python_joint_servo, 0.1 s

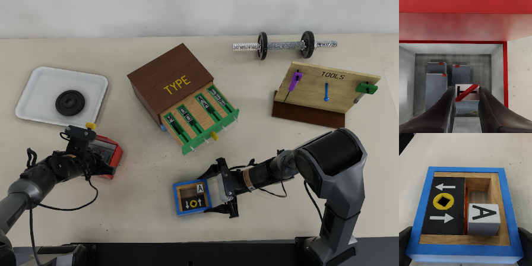R joints 26 117 -28 -77 -56 6, 162 -31 20, -14 81 -57, 99 16 0, 88. L joints 0 79 -25 -29 17 43, 259 271 71, 42 -13 -90, -30 -95 0, 22. Camera -1 -4 865, 38 -2 -92, -3 -100 1
right.servo_j([0.455, 2.033, -0.487, -1.349, -0.980, 0.102])
right.gripper.move(0.088)
left.servo_j([0.000, 1.378, -0.430, -0.507, 0.289, 0.758])
left.gripper.move(0.022)

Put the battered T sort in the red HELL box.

right.servo_j([0.451, 2.046, -0.488, -1.356, -0.939, 0.088])
right.gripper.move(0.076)
left.servo_j([-0.002, 1.383, -0.433, -0.496, 0.291, 0.746])
left.gripper.move(0.014)
